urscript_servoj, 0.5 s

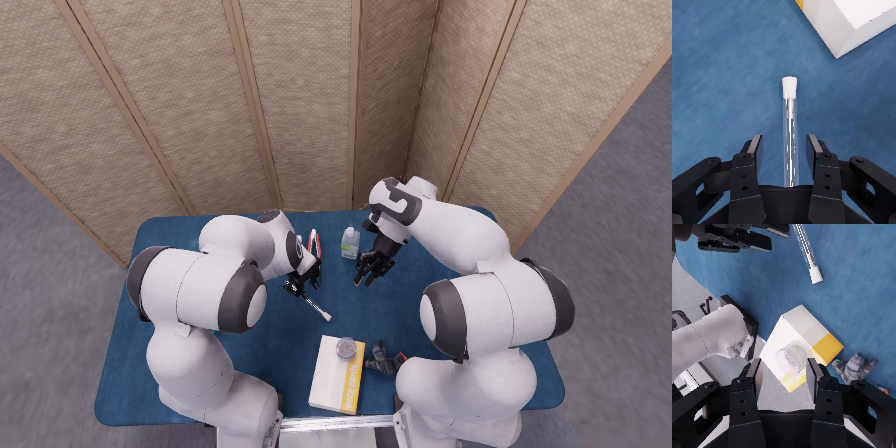R joints -24 -1 32 -136 34 98 -81, 332 -72 229, -55 48 -68, 23 -70 -68, 38. L joints -15 5 0 -149 -33 140 99, 359 97 93, -24 -29 -93, -76 65 -1, 38. Camera -134 -9 1205, 56 2 -83, 2 -100 -1
servoj([-0.4200, -0.0163, 0.5512, -2.3744, 0.5901, 1.7125, -1.4096]) # right
rq_move(141) # right
servoj([-0.2699, 0.0856, -0.0039, -2.6052, -0.5729, 2.4454, 1.7193]) # left
rq_move(142) # left

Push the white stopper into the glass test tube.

servoj([-0.2721, 0.0584, 0.0027, -2.6210, -0.5501, 2.4300, 1.6935]) # left
rq_move(141) # left
